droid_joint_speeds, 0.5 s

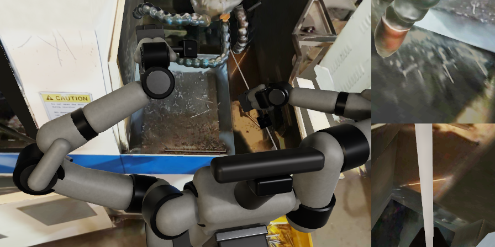R joints -64 67 -81 -124 -87 -29 -61, 420 -215 98, 60 -28 -75, -12 89 -44, 4. L joints 50 126 126 -133 23 65 -91, 394 156 372, 54 1 -84, -84 1 -54, 89. Camera -136 182 965, 47 -13 -87, -14 -99 7

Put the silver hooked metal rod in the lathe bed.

[0.19, -0.25, 0.15, 0.46, 0.21, -0.03, 0.00, 1.00, 0.00, 0.00, 0.00, 0.00, 0.00, 0.00, 0.00, 0.01]
